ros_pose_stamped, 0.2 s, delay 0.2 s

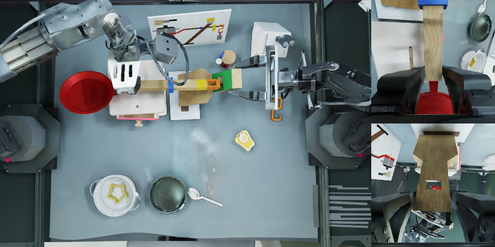R 139 -125 171, 4 92 -39, -100 2 -5, 49. L 121 118 195, -41 -7 -91, -91 -6 42, 23. Camera 0 2 848, 5 -1 -100, -1 -100 1
right_pose: {position: {x: 0.1389, y: -0.1246, z: 0.1711}, orientation: {x: -0.592, y: 0.588, z: 0.372, w: 0.407}}
right_gripper: {position: 0.0486}
left_pose: {position: {x: 0.1214, y: 0.1182, z: 0.1955}, orientation: {x: 0.718, y: -0.663, z: -0.131, w: 0.170}}
left_gripper: {position: 0.0228}

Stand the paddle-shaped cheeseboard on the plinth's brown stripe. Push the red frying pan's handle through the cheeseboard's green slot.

right_pose: {position: {x: 0.1331, y: -0.1274, z: 0.1645}, orientation: {x: -0.593, y: 0.589, z: 0.376, w: 0.400}}
right_gripper: {position: 0.0072}
left_gripper: {position: 0.0000}
